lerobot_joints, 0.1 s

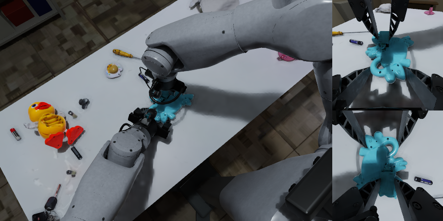R joints 39 -92 -63 -84 75 14 50, 433 -41 46, 1 -2 -100, 95 32 0, 28. L joints -22 -41 51 -115 -83 7 -7, 393 35 12, 28 -66 -70, -93 -38 -1, 77. Camera 211 157 747, 23 -20 -95, -66 -75 0
{"right_j1.pos": 39.4, "right_j2.pos": -91.9, "right_j3.pos": -63.2, "right_j4.pos": -84.3, "right_j5.pos": 74.8, "right_j6.pos": 13.8, "right_j7.pos": 50.0, "right_grip.pos": 34, "left_j1.pos": -22.2, "left_j2.pos": -40.6, "left_j3.pos": 51.2, "left_j4.pos": -114.7, "left_j5.pos": -83.4, "left_j6.pos": 6.8, "left_j7.pos": -7.2, "left_grip.pos": 93}

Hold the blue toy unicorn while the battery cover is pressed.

{"right_j1.pos": 38.9, "right_j2.pos": -92.0, "right_j3.pos": -63.3, "right_j4.pos": -84.5, "right_j5.pos": 74.7, "right_j6.pos": 13.8, "right_j7.pos": 49.5, "right_grip.pos": 21, "left_j1.pos": -22.2, "left_j2.pos": -40.6, "left_j3.pos": 51.2, "left_j4.pos": -114.7, "left_j5.pos": -83.4, "left_j6.pos": 6.8, "left_j7.pos": -7.2, "left_grip.pos": 43}
